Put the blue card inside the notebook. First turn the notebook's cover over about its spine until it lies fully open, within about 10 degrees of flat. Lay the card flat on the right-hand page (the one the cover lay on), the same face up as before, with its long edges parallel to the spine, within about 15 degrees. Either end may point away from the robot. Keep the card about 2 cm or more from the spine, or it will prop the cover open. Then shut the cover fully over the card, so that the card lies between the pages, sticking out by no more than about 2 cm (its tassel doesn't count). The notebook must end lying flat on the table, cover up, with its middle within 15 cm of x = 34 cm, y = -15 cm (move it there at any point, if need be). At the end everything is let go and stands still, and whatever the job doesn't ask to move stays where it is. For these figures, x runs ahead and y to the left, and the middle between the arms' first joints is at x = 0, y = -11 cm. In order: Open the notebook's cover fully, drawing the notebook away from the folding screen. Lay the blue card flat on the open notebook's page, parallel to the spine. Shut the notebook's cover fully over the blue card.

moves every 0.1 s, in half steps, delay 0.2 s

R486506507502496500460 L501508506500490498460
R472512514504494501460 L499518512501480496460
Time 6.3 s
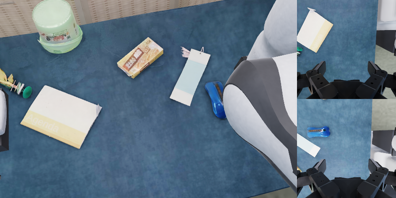C563 R549640315502600502521502402085e574557198 L426638291498600504519504402085e452557172

R456520520505490503460 L499528520501472494460
R451522523505490503460 L500532525499468494460
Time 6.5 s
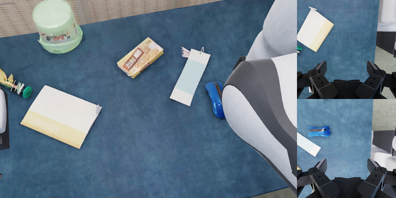C563 R547640316501600504524503403072e574557199 L426639292499600504527504404073e452556174

R446524528505488503460 L500532525499464494460
R442526529507486504460 L500534527499464494460
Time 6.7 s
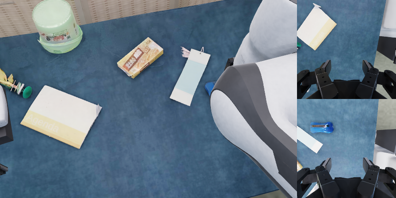C563 R542643318500600506527506404055e574555202 L426643294501600504538504408055e452555177

R437526532507486504460 L500534527500464492460
R439526530507486504463 L502534525500464492463
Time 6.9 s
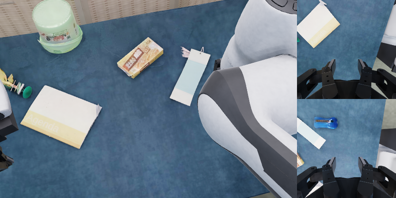C563 R536645321499600508532508406037e573554206 L426646297502600504551503414038e452554181

R437526530508486502472 L500532525499464494471
R437526532509486504480 L500532527499464494480
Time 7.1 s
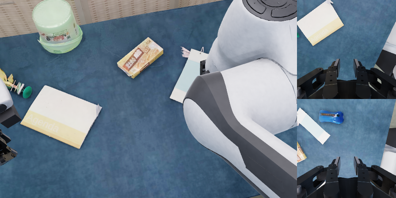C563 R530648324497599511537511408020e572552210 L426650299505600505562500421020e452552185

R437526532509486504489 L500534527498464491489
R439524532508486502500 L500534527498464491500
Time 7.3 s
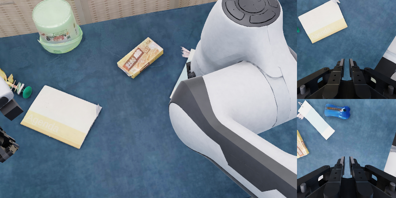C563 R523651327495599514542515410002e571551215 L426653301506600505572499431002e452551189

R437526532508486502500 L500532527498464493500
R437526532508486502500 L502532525498464493500
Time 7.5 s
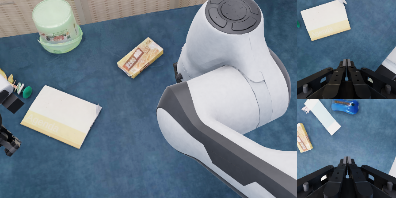C563 R517653330494598517546518413001e569550220 L426657304509599505581496441001e451550193

R439526532510486502500 L500534525496464491500
R441526533510486500499 L498534524496464491499
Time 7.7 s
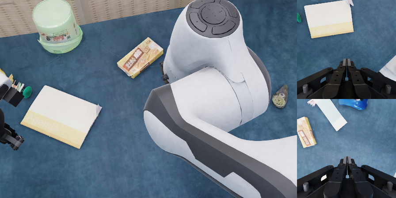C563 R511656333492598519550521416001e566549226 L427660306511599506588493453001e450549198

R437526532510486500499 L500534525496464493499
R437526532508486500499 L503534523496464493499
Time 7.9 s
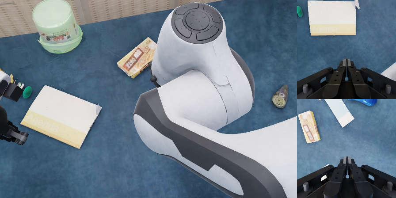C563 R504658337490597522555524420001e564549231 L426663309514599506593489465001e449549202

R437526532508486500499 L503536523496464493499
R439526532508486500499 L499536522496464491499
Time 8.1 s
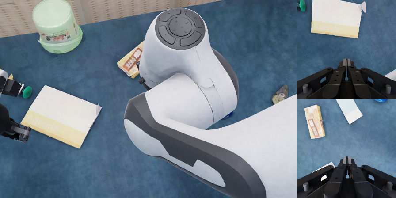C563 R498661339489596525559526424001e561549237 L427667311515599506597487478001e447549207

R439528532510486500499 L499536522494464490499
R439528532510488500499 L501536521494464490499
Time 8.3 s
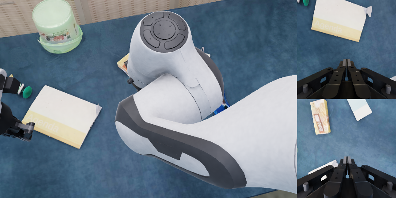C563 R492664343488596527563528428001e558549243 L427670313517598507598483492001e446549211

R441530533510488500499 L499538520494466492499
R441532531510486500499 L502538519494466492499
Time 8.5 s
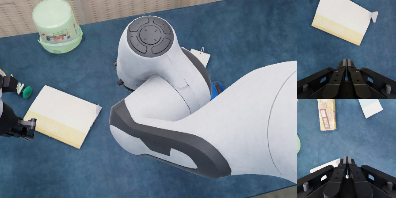C563 R485667346486594530567531432001e555551249 L426674315520598507598480506001e444549216

R441534531510486500499 L500538516494464492499
R439536530510488500499 L500538516494464492499
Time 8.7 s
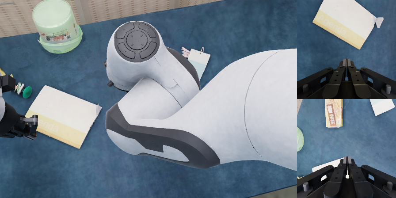C563 R480670349484593532570534437001e552553255 L427678317522597507596477519001e443549220

R443538531511488498499 L501540515492464490499
R445540532511488498499 L501540515492466490499
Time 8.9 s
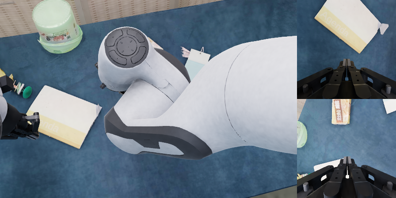C563 R473673351482592534573536442001e549555261 L426682318523597508591475532001e441550224

R448544528511488498499 L499540514492466492499
R448546528513488499499 L502540511492464492499
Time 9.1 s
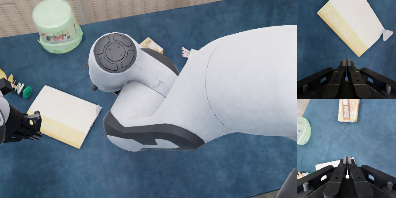C563 R468678354482591537576537446001e546558266 L426686319526596508585473545001e439551228

R453552526513488499499 L502540507492464492499
R457556523513488499499 L502540509492466490499
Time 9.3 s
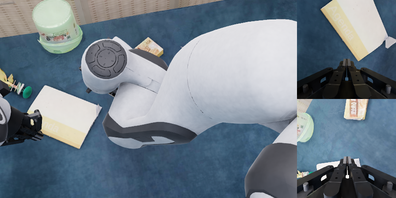C563 R463682357480590540579539452001e541562271 L426690320527596508578473557001e437552232

R464560520511488498499 L502540509490466491499
R471556518511488498499 L502538509492470492499
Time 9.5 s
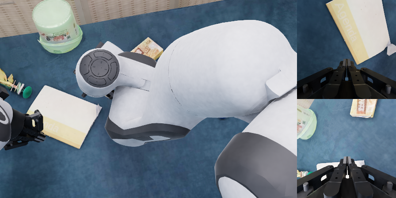C563 R458688359479588542581540457001e536566274 L427694321529595509569472567001e436554236

R483538512508492500499 L499526506495480495499
R487528511506494499499 L501520504495482495499
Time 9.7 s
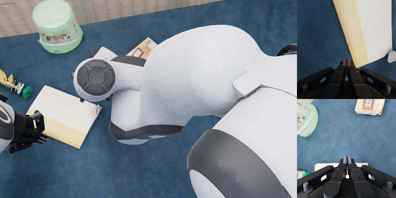C563 R455694360478587544583541462001e531570276 L427698321531595509560473576001e435555239

R488524507506494499499 L501518506495482495499
R486530507506496499499 L501522506495482495499
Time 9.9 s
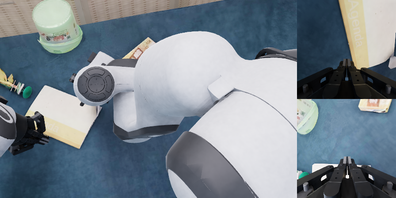C563 R455697361477586546584541465001e527573277 L427700322532594510554473580001e434556241

R488528505 L499520504495486497499
R490518506502496500499 L500514502497490497499
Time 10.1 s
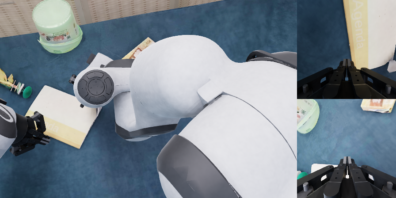C563 R453700361476585547585542467001e524575277 L427702322533594510548474584001e433557243

R492510506502496500499 L501510504497492497499
R495514505504496501499 L501510502497492497499
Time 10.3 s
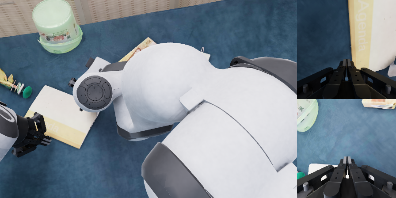C563 R452702362476585547585542468001e522577277 L427703322534594510545475586001e432558244

R493516502 L500510502497492497499
R489516502502498499499 L500510502499492498499
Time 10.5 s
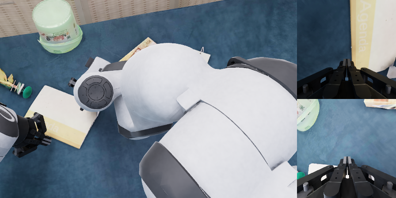C563 R452703363475584548585542469001e520579277 L427704322534593510542475587001e432558245

R495514505502498499499 L500510502499492498499
R499506506 L499508504
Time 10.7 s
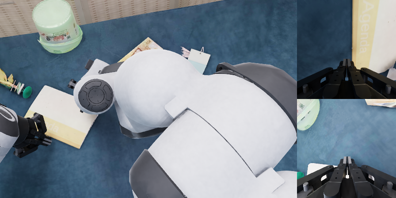C563 R451705362475584548586542470001e518580276 L427705322535593510539476589001e432559246

L501502504
hold
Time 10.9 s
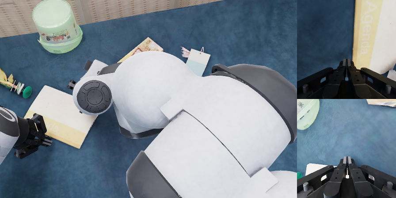C563 R451706363475584549586542471001e517581276 L426706322535593510537476589001e431559246

hold
hold
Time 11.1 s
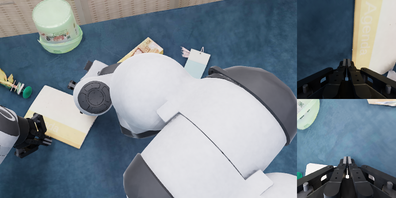C563 R451706363475584549586542471001e516582276 L426706323535593511537476589001e431559246

hold
R499508504 L500510502
R499516506 L499518506
R499522506 L498522508
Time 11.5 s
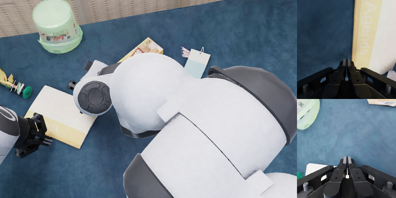C563 R451706363475584549586542471001e516582276 L427706323535593510537476590001e431559247

R497520503 L498518508
R498510501 L501508504
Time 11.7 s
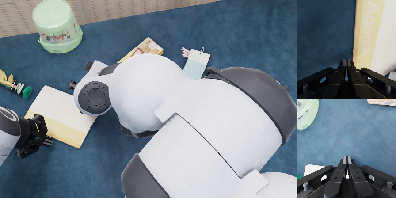C563 R451708364475584549586542471001e515584277 L426709323535593510537476590001e431560249

R498506501 L501508502
R500508500 L501510502
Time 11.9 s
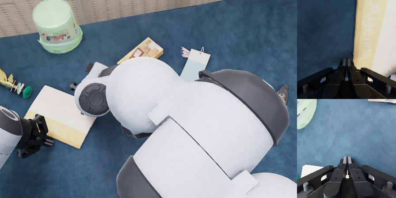C563 R451709364475584549586542471001e514585277 L426710324535593510537476590001e430561250

R500512500 L500512502
R500512500 L500508502
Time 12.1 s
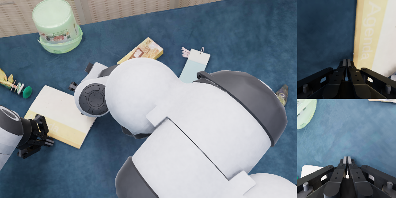C563 R451710364475584549586542471001e513585276 L427711323535593510537476590001e430562250

R500500500 L500500500
hold
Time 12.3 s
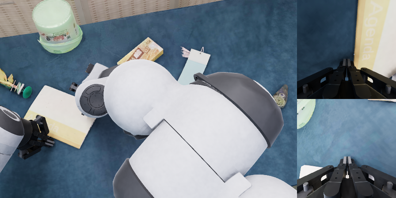C563 R451710364475584549586542471001e513586276 L427711323535593510537476590001e430562250

hold
hold
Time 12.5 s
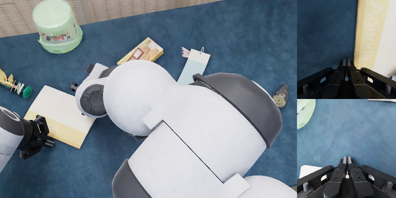C563 R451710364475584549586542471001e513586276 L427711323535593510537476590001e430562250

R500502500
R502504500
R502504500
R500506500
R500506500
R500506500
R500506500
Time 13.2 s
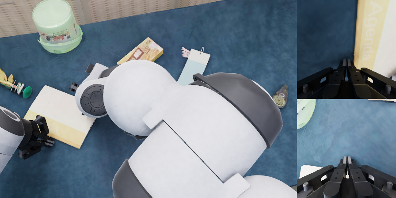C563 R451710364475584549586542471001e512586276 L427711323535593511537476590001e430562250

R500506500
R500506500
R502506500
R500506500
R500506500
R500506500
R500506500
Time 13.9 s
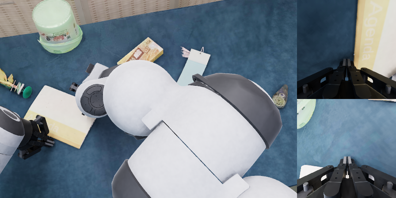C563 R451710364475584549586543472001e512586276 L427711323535593511537476590001e430562250

R499502498 L500498502
R497496497 L501496506
R496496493 L503498511
R495498488 L505500514
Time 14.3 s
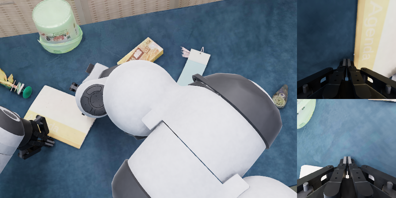C563 R451710364475584549586542471001e512586276 L427711324535593511537475589001e430562250

R497500485 L505502514
R496500485 L505504514
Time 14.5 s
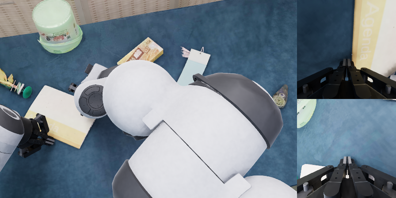C563 R450710363475584549586542472001e512586275 L427710325535593511537475589001e430562251

R496498491 L502504509
R497498495 L503502505
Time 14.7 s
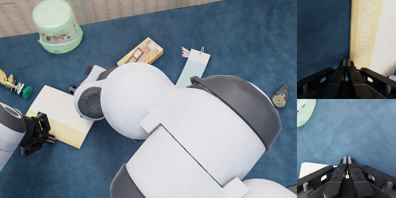C563 R450710361475584549586542471001e512585274 L428710326535593511537475589001e430562251

R497498495 L503502505
R497500495 L501502504
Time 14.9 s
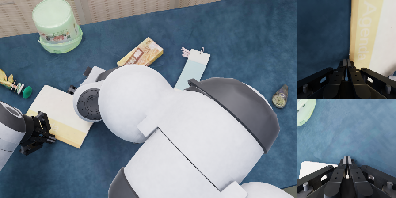C563 R450710361476584549586542471001e511585274 L428710326535593511537475589001e430562251

R497500495 L501502504
R497500495 L501502504
R497500495 L503502505
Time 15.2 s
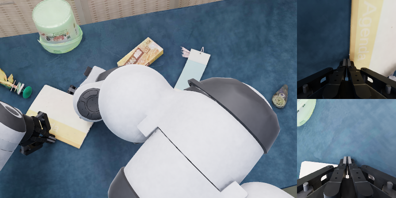C563 R450710361475584549586542471001e511585274 L428710326535593511537476590001e430562251

R497500495 L503502505
R497492495 L503502505
